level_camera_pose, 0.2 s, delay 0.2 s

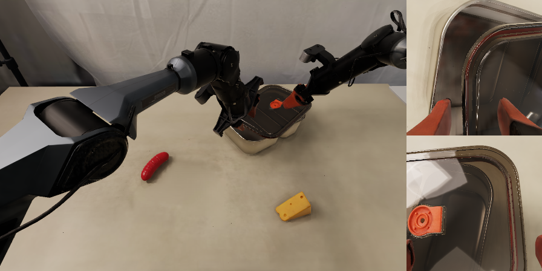R 262 383 538, -49 80 33, 70 14 70, 103. L 100 384 442, 35 89 30, 63 -46 63, 39. Camera 476, -1 71 71, 100 1 0
R566596384451580533570514570103 L525596360535589530563454563039

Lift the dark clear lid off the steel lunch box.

R565596385451581534570513570103 L524596362536588531563453562038
